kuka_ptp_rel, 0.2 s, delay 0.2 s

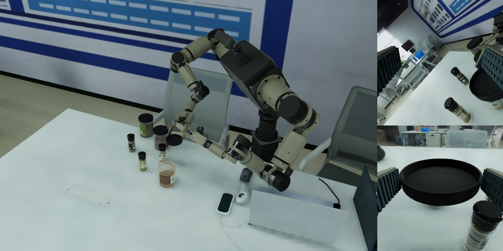R joints 13 102 138 80 147 58 130, 462 84 166, 62 76 -16, 77 -63 0, 74. L joints 16 76 85 97 92 78 86, 460 176 285, 38 -93 1, -66 -28 -70, 76. Camera 927 1531 1276, -29 -77 -56, -94 35 0

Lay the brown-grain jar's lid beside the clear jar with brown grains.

R: PTP_REL {A1 -2.69, A2 0.92, A3 0.28, A4 -2.26, A5 -0.68, A6 0.51, A7 -0.91}
R: GRIP(33.3)
L: PTP_REL {A1 0.33, A2 -0.07, A3 -0.57, A4 0.10, A5 -0.20, A6 0.42, A7 -3.27}
L: GRIP(75.6)
